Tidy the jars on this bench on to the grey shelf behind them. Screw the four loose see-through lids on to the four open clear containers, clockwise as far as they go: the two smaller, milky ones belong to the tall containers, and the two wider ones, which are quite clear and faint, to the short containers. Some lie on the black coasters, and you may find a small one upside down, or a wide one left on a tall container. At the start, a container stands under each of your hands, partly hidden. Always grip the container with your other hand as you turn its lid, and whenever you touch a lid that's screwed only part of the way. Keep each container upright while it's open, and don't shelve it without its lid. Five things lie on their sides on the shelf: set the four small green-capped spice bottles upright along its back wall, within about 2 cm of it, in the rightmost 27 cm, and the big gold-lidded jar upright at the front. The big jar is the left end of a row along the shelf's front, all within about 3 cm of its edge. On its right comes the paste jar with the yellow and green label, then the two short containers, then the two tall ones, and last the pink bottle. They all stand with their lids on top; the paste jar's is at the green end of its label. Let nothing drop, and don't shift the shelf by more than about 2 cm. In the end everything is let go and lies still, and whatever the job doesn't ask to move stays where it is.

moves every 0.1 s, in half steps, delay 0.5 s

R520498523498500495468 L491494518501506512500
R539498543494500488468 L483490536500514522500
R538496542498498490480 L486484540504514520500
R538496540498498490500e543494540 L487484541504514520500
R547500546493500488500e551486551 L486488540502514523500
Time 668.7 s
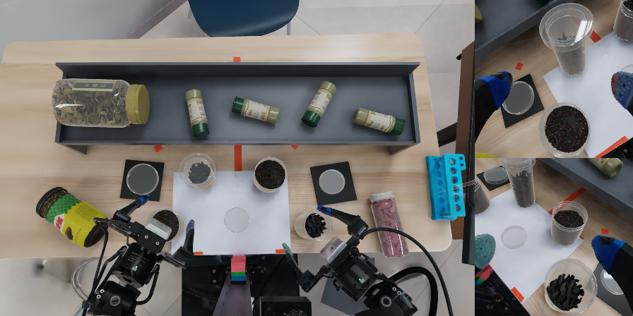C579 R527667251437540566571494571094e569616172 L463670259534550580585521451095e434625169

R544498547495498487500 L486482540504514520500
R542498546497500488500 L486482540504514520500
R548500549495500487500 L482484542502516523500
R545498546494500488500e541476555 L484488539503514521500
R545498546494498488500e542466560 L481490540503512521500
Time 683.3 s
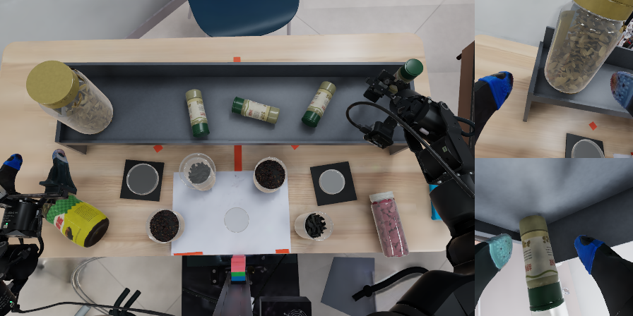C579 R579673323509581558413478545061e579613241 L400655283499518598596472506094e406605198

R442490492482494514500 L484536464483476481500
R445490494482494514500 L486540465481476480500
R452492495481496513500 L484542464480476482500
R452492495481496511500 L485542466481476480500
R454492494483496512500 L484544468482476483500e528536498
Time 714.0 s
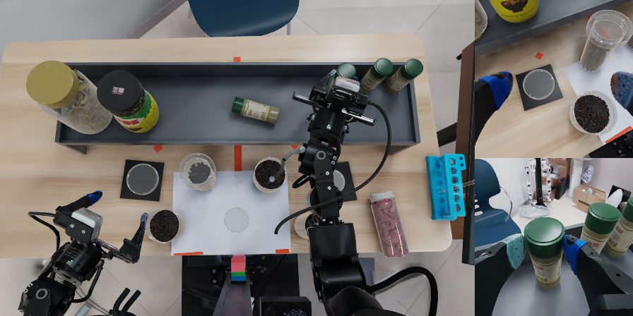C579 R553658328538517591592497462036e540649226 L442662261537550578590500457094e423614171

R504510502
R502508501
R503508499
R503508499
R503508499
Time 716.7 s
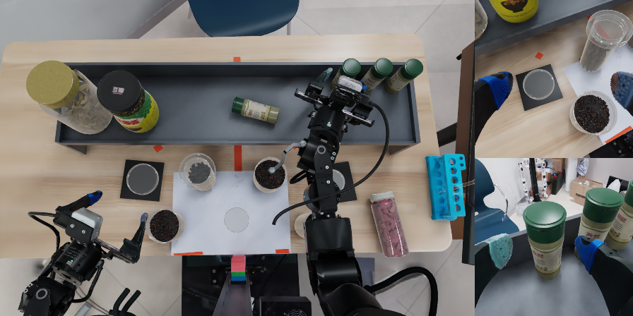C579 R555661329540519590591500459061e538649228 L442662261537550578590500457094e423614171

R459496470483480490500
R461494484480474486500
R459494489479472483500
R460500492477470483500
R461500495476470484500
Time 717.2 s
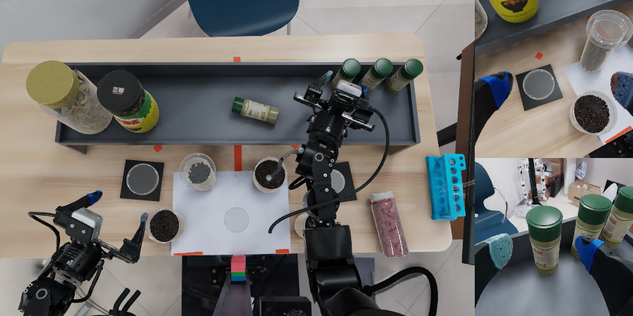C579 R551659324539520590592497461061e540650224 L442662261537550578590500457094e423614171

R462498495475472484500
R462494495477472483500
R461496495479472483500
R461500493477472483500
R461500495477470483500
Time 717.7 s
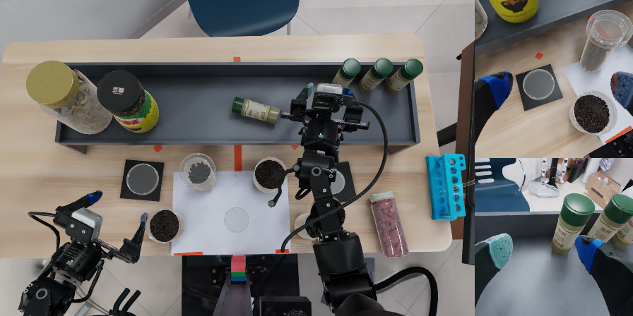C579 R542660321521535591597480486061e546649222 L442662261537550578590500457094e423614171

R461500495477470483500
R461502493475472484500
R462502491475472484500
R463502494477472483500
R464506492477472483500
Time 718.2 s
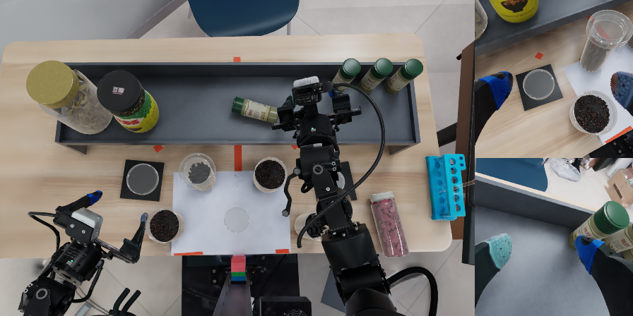C579 R533660320505552585593466515061e550647227 L442662261537550578590500457094e423614171

R464508492475472484500
R462508491475472484500
R463508494475472484500
R464510492475472484500
R464510492475472482500
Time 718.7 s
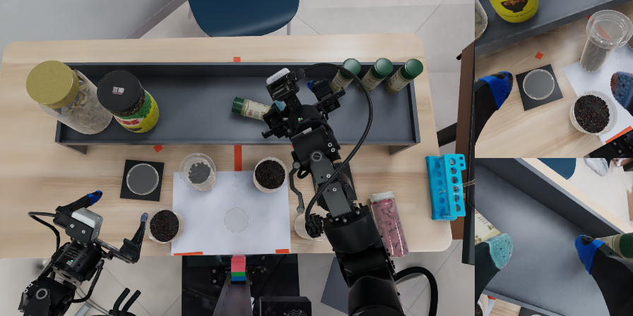C579 R524660318495569572580460544061e550644235 L442662261537550578590500457094e423614171

R464510492475472482500
R464510492475472484500
R468510494476474484500e492458545
R480510495485484489500e508464535
R490508498489488486500
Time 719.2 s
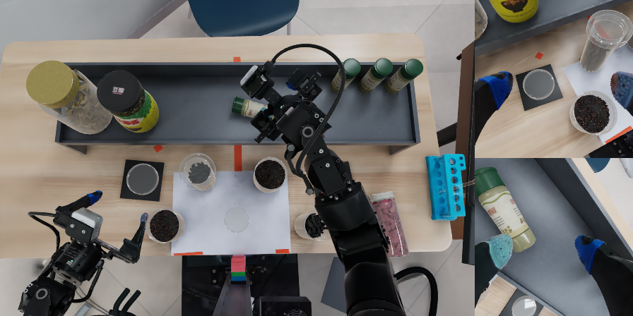C579 R515663315490584553561463570061e547639245 L442662261537550578590500457094e423614171

R493510497486488487500
R483508494485484491500
R485506495488488492500e498468523
R489506495491490491500e504466524
R494506499492490489500
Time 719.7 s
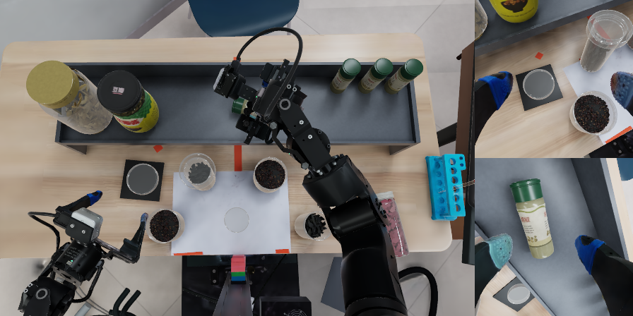C579 R508665314491592537542470585061e544631253 L442662261537550578590500457094e423614171

R494506499489490490500
R490506498490490493500
R495504497495496496500e501482512
R503504499e510486507
R508502502
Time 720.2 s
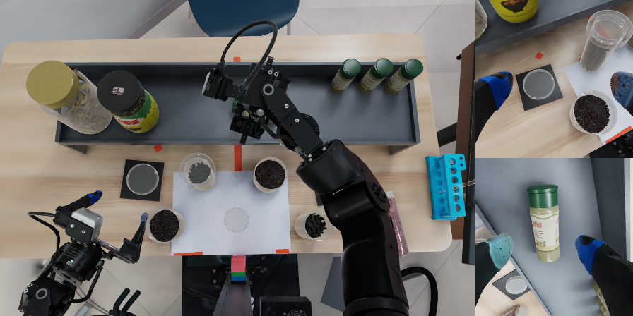C579 R504666312493596527531476592061e542626258 L442662261537550578590500457094e423614171

R506502501
R504502500
hold
hold
hold
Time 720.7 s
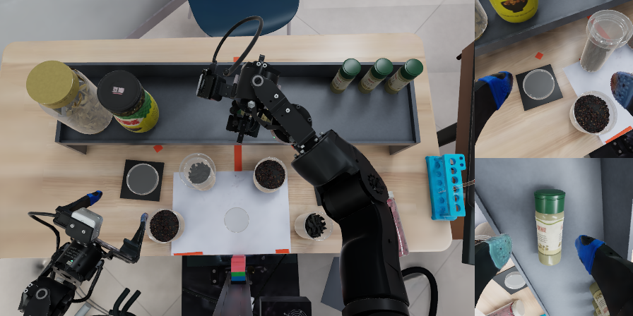C579 R502666312495597522526479594061e540622260 L442662261537550578590500457094e423614171

hold
hold
hold
R500518504
R498534508
R501534507
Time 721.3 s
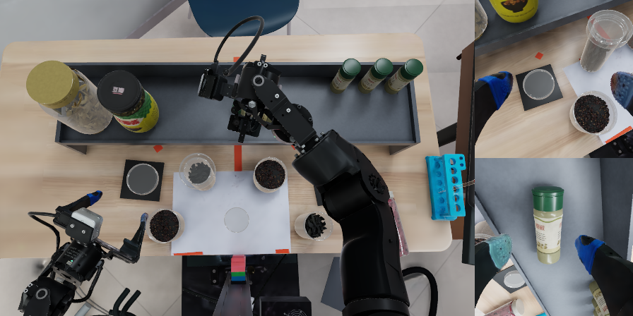C579 R502667312496597523526479594061e540622260 L442662261537550578590500457094e423614171

R495530502e500490504
R496526503e503484508
R502520505
R504516506
R499510502
R497510501
R495512502
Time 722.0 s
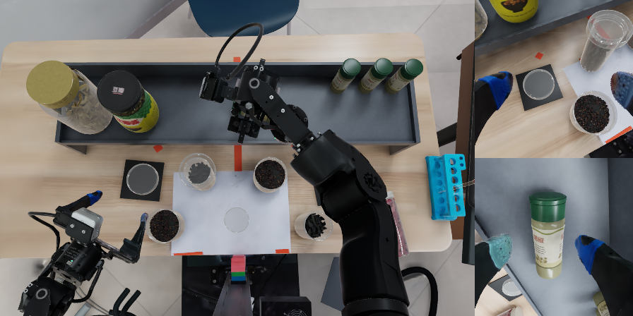C579 R501674313495597522526480594061e539622260 L442662261537550578590500457094e423614171

R496514503
R497514501
R496508498
R496504498
R496502498
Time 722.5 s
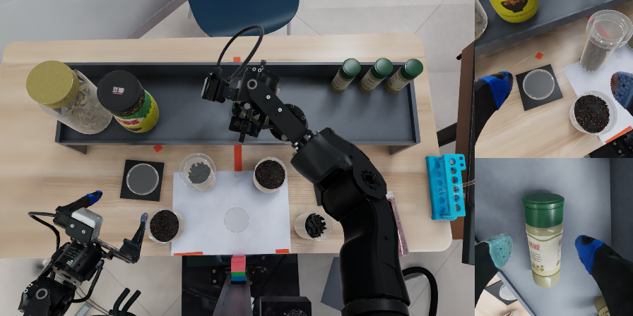C579 R503676315496597523527479594061e539621261 L442662261537550578590500457094e423614171

R495502497
R495502497
R496502498
R496500498
hold
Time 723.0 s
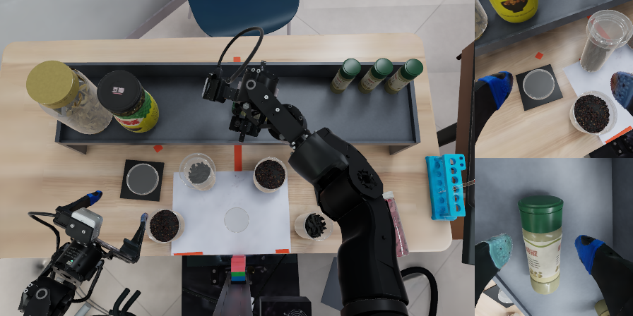C579 R503678315496597523527479594062e538621261 L442662261537550578590500457094e423614171

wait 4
R500500500500502500460
R500500500500502500460
R500500500502502501472
R500500500502502501485
R500500500500500500485
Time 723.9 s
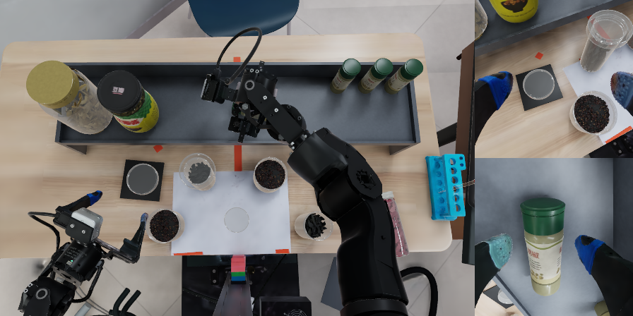C579 R502678315496597523527479594062e538621261 L442662261537550578590500457094e423614171

R502500501500500500485
R509488504511508510490
R517474506521516517490
R523468507527518522490
R514464507529516523490
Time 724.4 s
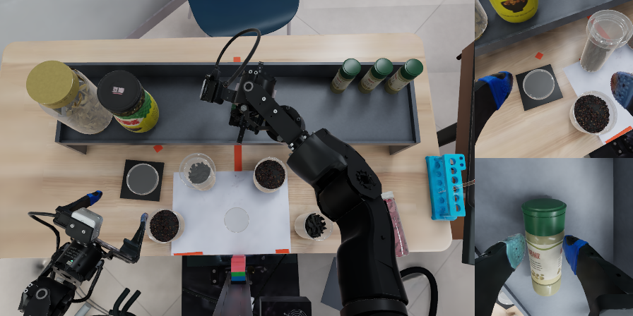C579 R502678315496597523527479594036e539622260 L442662261537550578590500457094e423614171

R510464507529516523490
R512464508530516521490
R514462507530516521490
R518460509529518523490
R519458511529518523490
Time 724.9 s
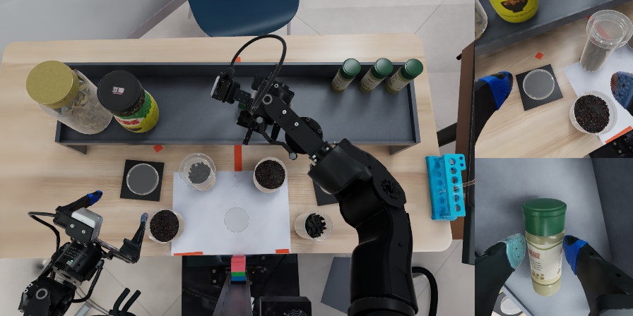C579 R506674316489591539542469585036e549625256 L442662261537550578590500457094e423614171

R520458514529516523490
R521460512527516522490
R522460510528518520490
R517464506530520521490
R513468502530518521490
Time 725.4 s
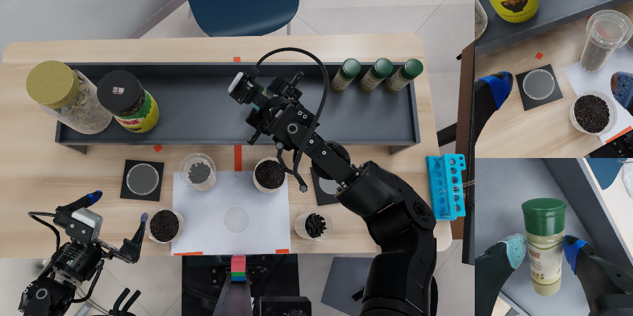C579 R511666318482576562561459568036e560629249 L442662261537550578590500457094e423614171

R508478493527518522490
R507482490530518521490
R505492485530518521490
R506498483527518522490
R508502488527520522490
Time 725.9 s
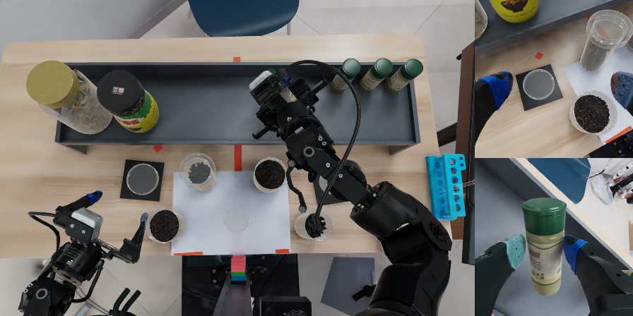C579 R516658320482556581578458547036e566632241 L442662261537550578590500457094e423614171

R510502494527518522490e465544448
R519504502527518522490e457546446
R532510511525522523490
R543512522525522523490
R549508532525520523490
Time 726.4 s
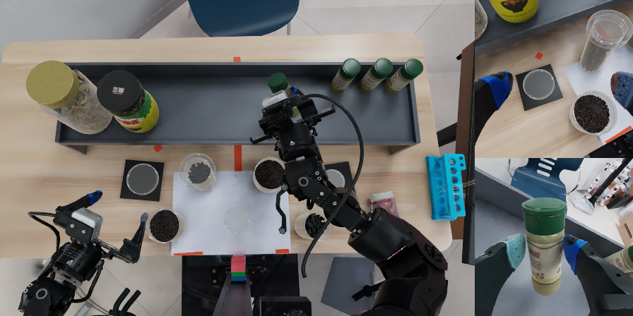C579 R519657317489532594591465523036e565638232 L442662261537550578590500457094e423614171

R555508539526520521490e445520494
R550508539522518519490e442518501
R538510527515514516490
R531508523512510512490
R526500525514508509490
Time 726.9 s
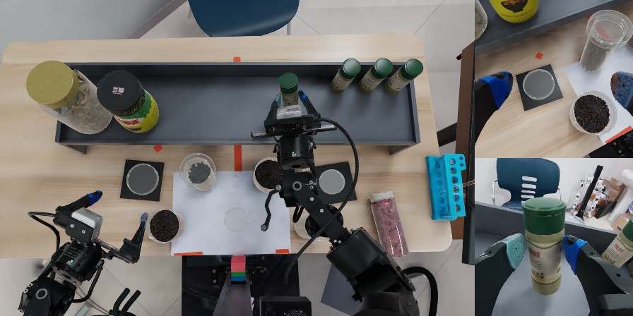C579 R526659320500509600598482501036e556646224 L442662261537550578590500457094e423614171

R520500523512506508490
R518500517508506506490
R512496512506504505490
R506496510505502503490
R503502508
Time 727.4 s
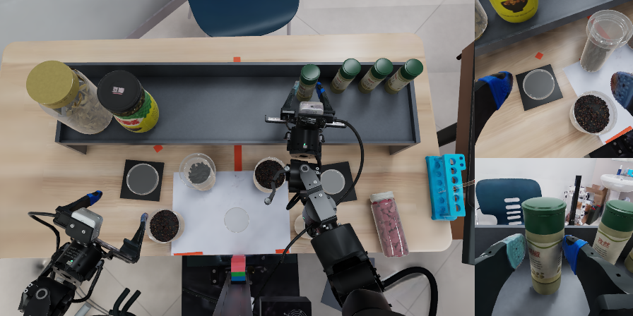C579 R535662327511496599599495489036e547648225 L442662261537550578590500457094e423614171

R504506506505500503490
R504510506
R505514504
R503510504
R502508501
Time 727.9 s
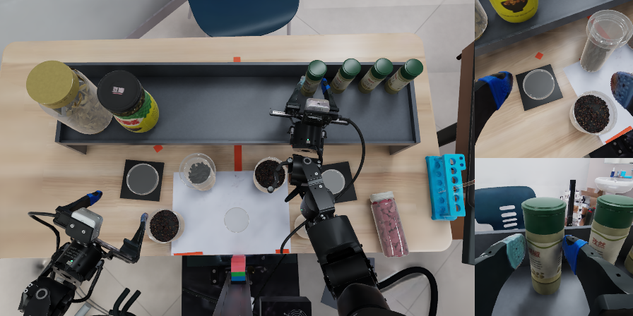C579 R538664329514493599599498486036e544648229 L442662261537550578590500457094e423614171

R503508499
R503508499
R503508499
R503508499
R503508499
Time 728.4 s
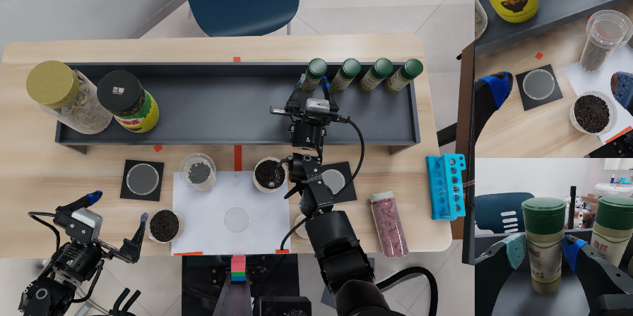C579 R538664330513489599599499487036e543647230 L442662261537550578590500457094e423614171

R503508499
R503506499
R503506499
R503506499
R500506500
R500506500497502501519
R501506498497502501519
R501500498501500498514
R496480503508500497500
R496484503507500499500
R498488504
R498494504
R496492480498500499500
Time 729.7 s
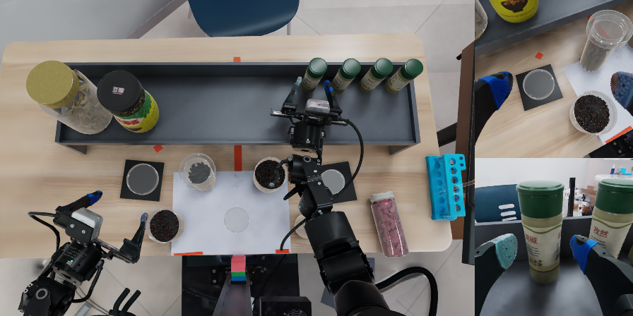C579 R538667330514494599599500486053e543647230 L442662261537550578590500457094e423614171

R494490457
R497480454487500500500
R502476463474500499500
R504454478472500498500
R503450484468498498500
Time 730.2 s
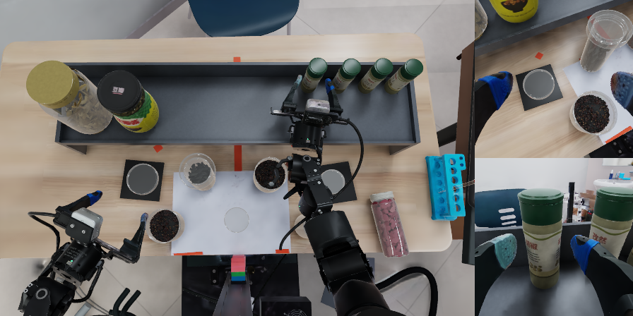C579 R538665330515491599599500485053e544648230 L442662261537550578590500457094e423614171

R508458484466498497500e527492495
R510460483466500497500e514494502
R517470477465502499500
R522478473464500496500
R534490461466498493500
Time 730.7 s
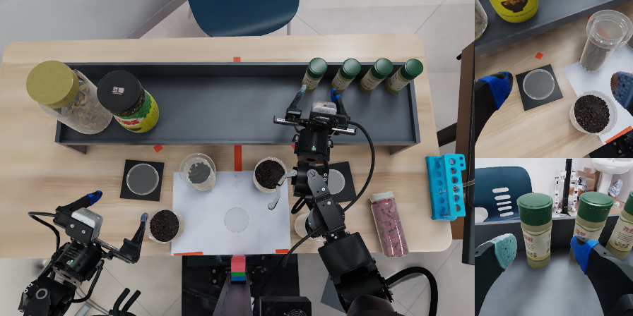C579 R540661322517512598599496484053e551648221 L442662261537550578590500457094e423614171

R536506448467498495500e517496479
R525510461478498496500e498506477
R521522461483498499500
R525532452481498498500
R534540441478498496500
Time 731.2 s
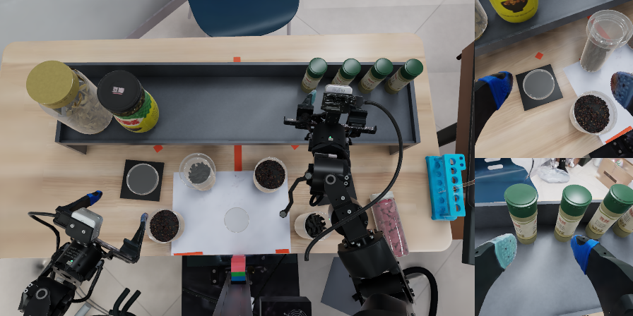C579 R544656316518544588598488486053e558646222 L442662261537550578590500457094e423614171

R521526459486498498500
R521526459486498498500
R525532452482498496500
R534540441478498494500
R521528461486496498500
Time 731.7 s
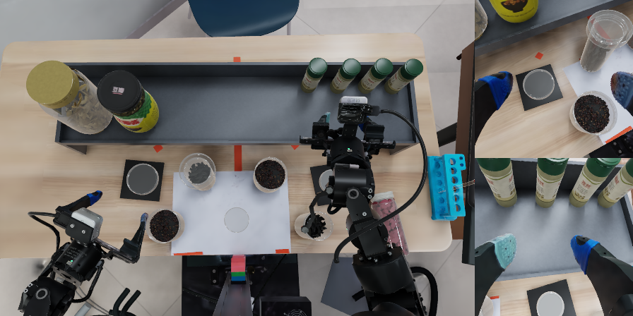C579 R552662303519562577598482491053e563644215 L442662261537550578590500457094e423614171

R523526460484498497500
R530530450479498497500
R537536440474498494500
R522522462484498497500
R522520464481498498500
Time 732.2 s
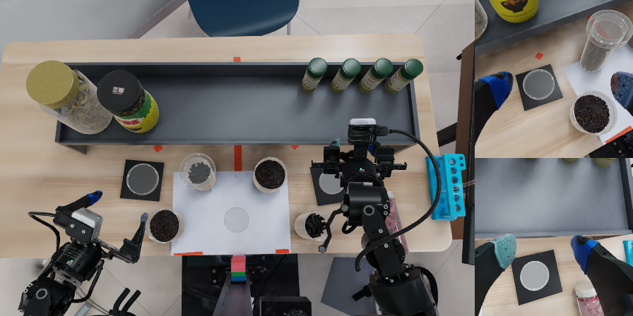C579 R558670292520572567597478495053e568641207 L442662261537550578590500457094e423614171

R528526451475498497500
R535528446474498494500e512482479
R534530443474498494500
R536534442471498495500
R536534442471500495500
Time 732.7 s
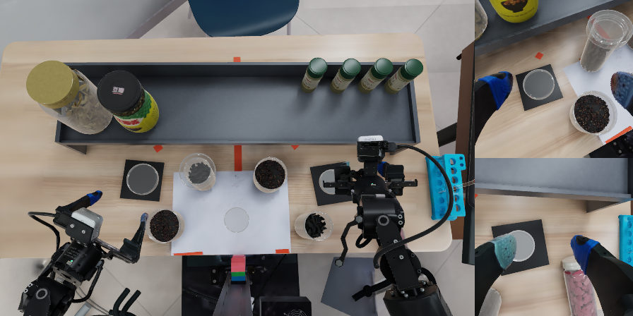C579 R564675282521580556597476499053e572637201 L442662261537550578590500457094e423614171

R538534443473500496500
R537536440473498496500
R537536440474498494500
R522522464484500497500
R518518471487500498500e513482500
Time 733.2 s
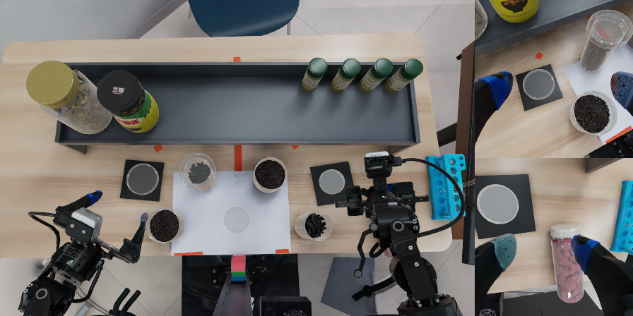C579 R573683268523591536596473507053e575632197 L442662261537550578590500457094e423614171

R519518469487498498500e515480501
R523520465486498498500
R515518469487500500500
R509512480492500498500
R507510486492498498500
